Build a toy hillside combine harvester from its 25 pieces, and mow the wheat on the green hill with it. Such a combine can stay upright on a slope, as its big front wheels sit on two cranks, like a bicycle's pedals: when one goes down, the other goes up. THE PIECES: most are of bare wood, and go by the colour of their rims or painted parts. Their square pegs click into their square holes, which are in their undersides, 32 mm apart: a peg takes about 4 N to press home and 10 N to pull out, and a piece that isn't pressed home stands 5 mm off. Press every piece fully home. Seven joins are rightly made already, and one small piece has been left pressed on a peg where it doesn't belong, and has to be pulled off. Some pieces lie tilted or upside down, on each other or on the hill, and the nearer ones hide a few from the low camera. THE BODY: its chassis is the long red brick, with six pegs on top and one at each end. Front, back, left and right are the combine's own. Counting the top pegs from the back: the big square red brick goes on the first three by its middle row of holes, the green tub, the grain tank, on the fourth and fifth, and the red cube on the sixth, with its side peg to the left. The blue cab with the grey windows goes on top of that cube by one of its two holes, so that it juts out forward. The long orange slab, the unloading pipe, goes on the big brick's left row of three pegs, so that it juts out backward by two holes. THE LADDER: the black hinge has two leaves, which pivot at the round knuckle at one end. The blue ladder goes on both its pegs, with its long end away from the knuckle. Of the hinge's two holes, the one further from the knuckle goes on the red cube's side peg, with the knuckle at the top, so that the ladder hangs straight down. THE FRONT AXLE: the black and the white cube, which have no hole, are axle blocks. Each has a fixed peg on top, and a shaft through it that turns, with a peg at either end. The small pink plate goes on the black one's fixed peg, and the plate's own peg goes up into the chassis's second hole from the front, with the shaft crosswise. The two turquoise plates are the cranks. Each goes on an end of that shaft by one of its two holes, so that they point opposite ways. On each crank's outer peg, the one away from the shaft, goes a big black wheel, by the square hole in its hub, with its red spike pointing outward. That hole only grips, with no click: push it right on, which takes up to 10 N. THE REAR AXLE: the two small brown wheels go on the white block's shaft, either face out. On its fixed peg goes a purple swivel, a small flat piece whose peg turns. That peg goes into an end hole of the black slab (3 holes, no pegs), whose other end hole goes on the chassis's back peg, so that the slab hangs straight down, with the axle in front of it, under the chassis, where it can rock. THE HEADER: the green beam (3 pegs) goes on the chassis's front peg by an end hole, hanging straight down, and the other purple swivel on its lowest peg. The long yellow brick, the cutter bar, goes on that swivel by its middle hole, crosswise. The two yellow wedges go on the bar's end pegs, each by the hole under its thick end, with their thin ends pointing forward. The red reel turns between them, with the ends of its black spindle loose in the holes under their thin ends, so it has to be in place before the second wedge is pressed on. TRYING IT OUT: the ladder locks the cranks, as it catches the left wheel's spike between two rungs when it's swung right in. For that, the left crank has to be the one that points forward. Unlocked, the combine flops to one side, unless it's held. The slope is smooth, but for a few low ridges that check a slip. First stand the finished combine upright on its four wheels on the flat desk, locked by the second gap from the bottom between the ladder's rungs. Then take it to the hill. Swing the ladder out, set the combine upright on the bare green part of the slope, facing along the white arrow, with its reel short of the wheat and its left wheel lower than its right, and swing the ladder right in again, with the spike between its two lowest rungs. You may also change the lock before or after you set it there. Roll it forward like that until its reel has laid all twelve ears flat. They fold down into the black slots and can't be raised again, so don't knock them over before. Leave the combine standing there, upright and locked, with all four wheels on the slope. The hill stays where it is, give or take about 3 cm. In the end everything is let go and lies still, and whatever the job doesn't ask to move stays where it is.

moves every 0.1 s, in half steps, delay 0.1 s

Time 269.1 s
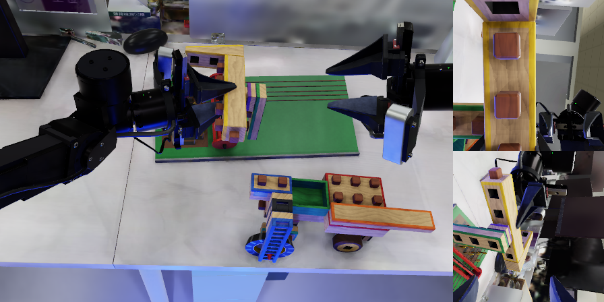C556 R542593340407531522473406519051 L514608351595505532501401511031

R498492498 L555416418503560452490
R500492496 L542432407503562460490
R500492498 L525454422504548474490
R500496498 L514466441505534482490
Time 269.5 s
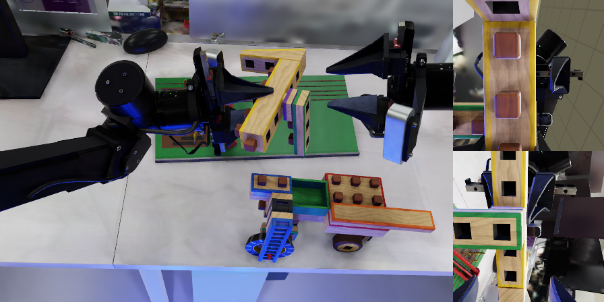C556 R542592340407530522474405518051 L525597337598479496480404518031

L504476470503516490490
L499482490504506494490
L498486500
L498488500504498496490
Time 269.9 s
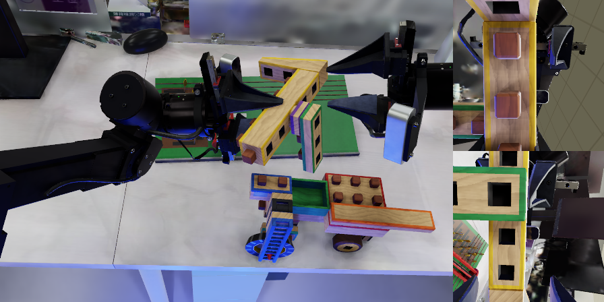C556 R542592340407529521474405518051 L526595331595474485478405521031

L498488500
L498488502504498496490
L496490502
L498492502
